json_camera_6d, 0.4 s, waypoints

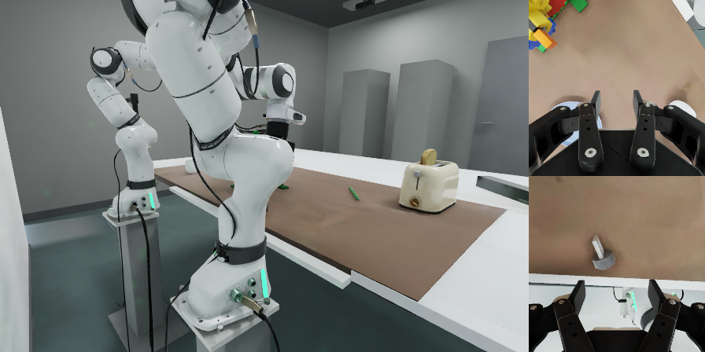R 28 -15 906, -11 99 4, 71 10 -70, 74. L -228 -259 1382, -1 98 20, -100 -2 6, 43. Camera 327, 0 -98 -22
{"right": {"position": [0.028, -0.015, 0.906], "rotation": [0.697, 0.046, 0.716, 0.709, 0.104, -0.697], "gripper": 0.074}, "left": {"position": [-0.228, -0.259, 1.382], "rotation": [-0.059, 0.201, -0.978, -0.998, -0.017, 0.057], "gripper": 0.043}}

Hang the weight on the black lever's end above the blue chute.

{"right": {"position": [0.000, 0.025, 0.923], "rotation": [0.472, 0.071, 0.879, 0.872, 0.105, -0.477], "gripper": 0.074}, "left": {"position": [-0.305, -0.259, 1.433], "rotation": [0.243, 0.207, -0.948, -0.970, 0.043, -0.239], "gripper": 0.043}}
